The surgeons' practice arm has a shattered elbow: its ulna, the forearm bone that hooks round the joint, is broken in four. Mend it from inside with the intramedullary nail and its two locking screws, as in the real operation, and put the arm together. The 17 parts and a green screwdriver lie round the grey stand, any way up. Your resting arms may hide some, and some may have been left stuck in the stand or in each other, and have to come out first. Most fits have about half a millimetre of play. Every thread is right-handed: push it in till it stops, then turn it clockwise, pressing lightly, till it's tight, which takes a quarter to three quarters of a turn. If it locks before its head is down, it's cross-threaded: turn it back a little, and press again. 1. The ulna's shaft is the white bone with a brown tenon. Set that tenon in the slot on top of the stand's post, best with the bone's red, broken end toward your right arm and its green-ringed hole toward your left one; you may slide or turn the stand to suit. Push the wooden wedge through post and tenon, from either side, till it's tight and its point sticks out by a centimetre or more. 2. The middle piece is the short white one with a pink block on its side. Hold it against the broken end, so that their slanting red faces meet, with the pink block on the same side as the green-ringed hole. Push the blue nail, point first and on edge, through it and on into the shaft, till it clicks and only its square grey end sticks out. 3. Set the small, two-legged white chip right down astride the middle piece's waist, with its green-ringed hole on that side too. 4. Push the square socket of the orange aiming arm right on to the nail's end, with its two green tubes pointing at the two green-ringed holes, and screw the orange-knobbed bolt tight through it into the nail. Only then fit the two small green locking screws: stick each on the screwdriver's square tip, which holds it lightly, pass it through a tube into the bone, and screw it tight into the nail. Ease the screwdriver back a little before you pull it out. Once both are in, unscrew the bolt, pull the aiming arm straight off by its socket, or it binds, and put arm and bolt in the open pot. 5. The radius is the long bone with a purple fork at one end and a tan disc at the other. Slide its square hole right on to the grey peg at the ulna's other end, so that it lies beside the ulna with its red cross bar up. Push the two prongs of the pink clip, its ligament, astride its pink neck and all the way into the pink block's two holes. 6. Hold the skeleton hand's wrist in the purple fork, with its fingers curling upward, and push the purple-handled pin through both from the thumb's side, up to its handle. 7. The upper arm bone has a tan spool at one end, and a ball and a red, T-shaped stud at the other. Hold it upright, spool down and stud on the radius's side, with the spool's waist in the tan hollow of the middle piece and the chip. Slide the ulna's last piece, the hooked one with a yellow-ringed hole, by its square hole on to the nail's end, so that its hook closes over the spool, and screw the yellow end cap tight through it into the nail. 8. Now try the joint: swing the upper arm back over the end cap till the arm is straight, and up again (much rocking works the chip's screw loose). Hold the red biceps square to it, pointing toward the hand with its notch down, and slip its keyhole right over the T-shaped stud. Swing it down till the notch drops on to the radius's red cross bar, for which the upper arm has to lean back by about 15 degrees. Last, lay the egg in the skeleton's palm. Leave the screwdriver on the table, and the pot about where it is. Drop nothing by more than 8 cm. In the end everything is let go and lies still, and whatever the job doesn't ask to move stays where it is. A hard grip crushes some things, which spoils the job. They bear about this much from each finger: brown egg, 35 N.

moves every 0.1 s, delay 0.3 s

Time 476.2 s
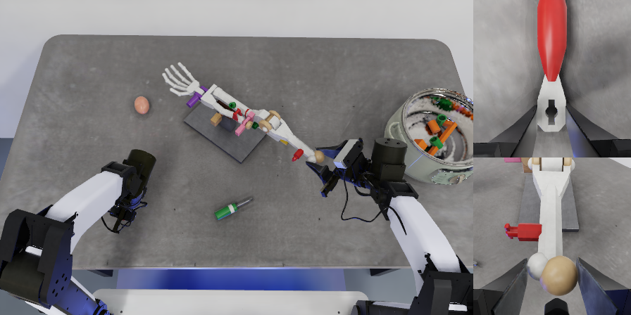C564 R551696344434551556563497577041 L434729322475596507528500596024

hold
R500495500 L501496500
R500491500 L501492501501501500490
R500483500 L505486508505504501490
R500475501 L508481516509506503490
R499468502500499500490 L519479531517511504490
R497466502 L526480542523514506490
R494465503 L537478548528516505490
R492465504 L541474548530515505490
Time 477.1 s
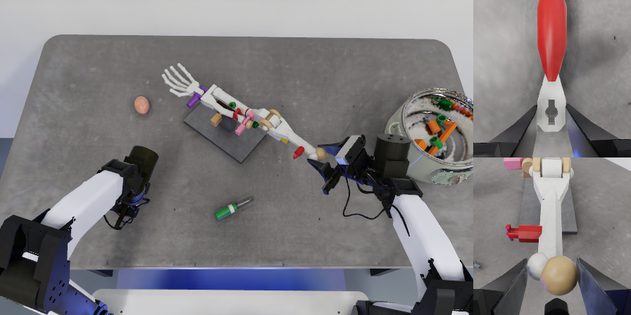C564 R551691344435552556564497577041 L438725325477596515533493594024

R490465507501499500490 L545469542530513503490
R488465508 L546466536530512502490
R485467509 L547462528529510501490
R485471510500500500490 L548459524529509500490
R483473512 L548455516529507498490
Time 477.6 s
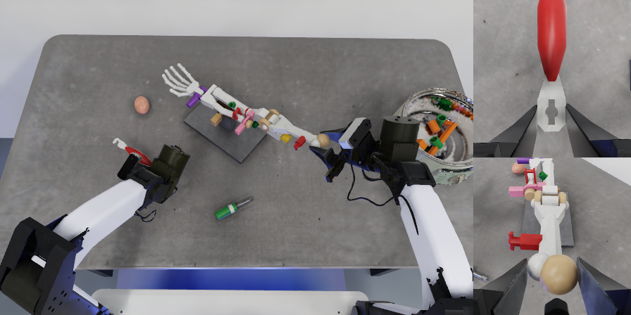C564 R549677346436553555563497577042 L457716343483581557555460573024

R483476513499500500490 L548453510528506496490
R482479514 L546450501527504493490
R482480515499501500490 L544449496526503492490
R481483516498502499490 L542450492524503489490
R480485517 L541451490523504486490
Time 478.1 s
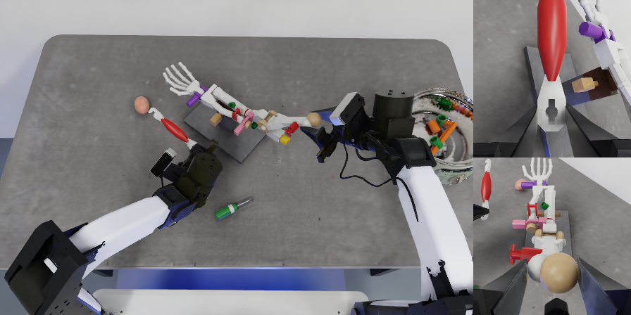C564 R541664351435553554562496578041 L482698350498550586561432541024

R480488518 L544454495519508482490
R479490518 L547456501517513479490
R480492518499502499490 L548457504515517478490
R480494518 L548457504515519478490
R486496514 L536464501513516483490
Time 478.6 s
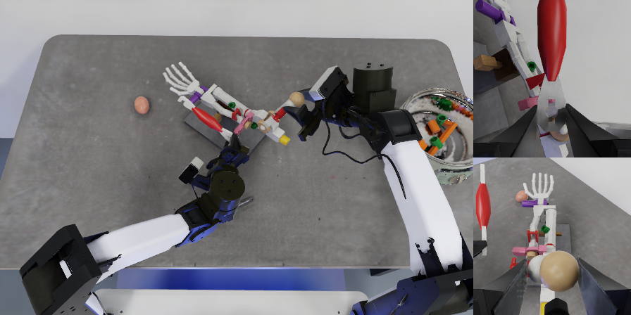C564 R531657359435555553562497579041 L504679347516518597546412509024

R490498511 L525473499510512487490
R497499505 L511484499506506493490
R502499501 L504491500503502496490
R508500497 L500495500
R512501494 L499496500
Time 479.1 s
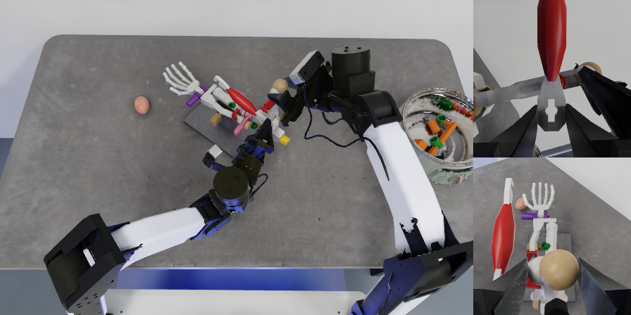C564 R524655364436556552562497579041 L520666348540494591521403485024

R516502492 L499496500
R517502491 L499497500
R513502493 L499497500
R510501495 L499498500
R507500498
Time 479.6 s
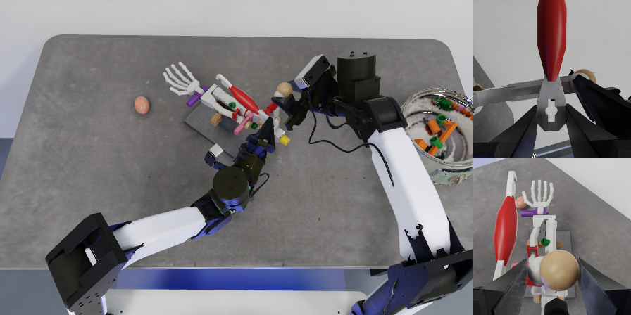C564 R527656362436556553562497578041 L521665348541492591519403484024

R505499499
R504499500
R503499500
R503499500
R504499500
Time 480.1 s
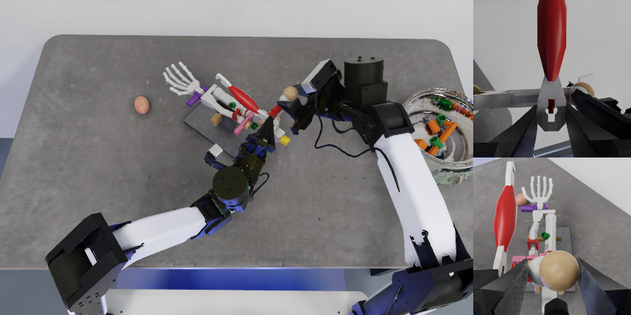C564 R529657360436556553563498578041 L521664348541492591518403483024

R503499500
R502499500
R502499501
hold
L501499503498504500490
L502499505496507500490
L503500503497506500490
L503502501498503500490
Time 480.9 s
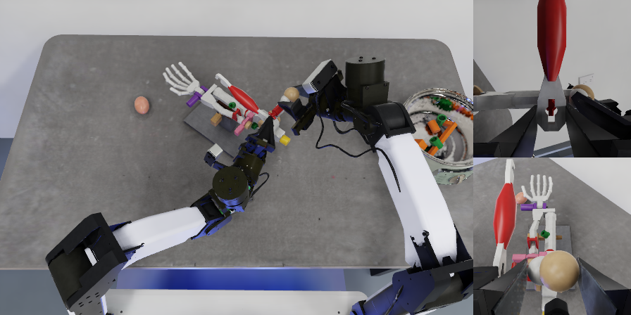C564 R530657360436556553563498578041 L521664348541492591518403483024

L503502499
L502502499
L502502499
L502501499
L502501499
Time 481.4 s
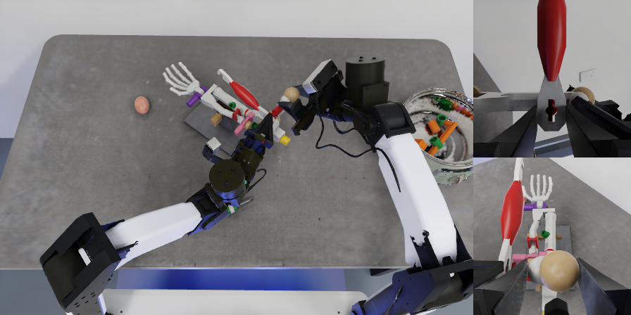C564 R530657360436556553563498578041 L521664350545494589518403485024

hold
hold
hold
hold
L500500501
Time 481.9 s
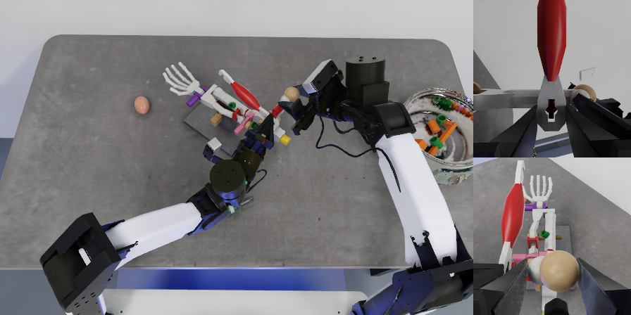C564 R530657360436556553563498578041 L521664350546495589517403485024

L501500501
L502500503
L503501504
L503501504
L503501504
L502501504
L502501504
L503501502
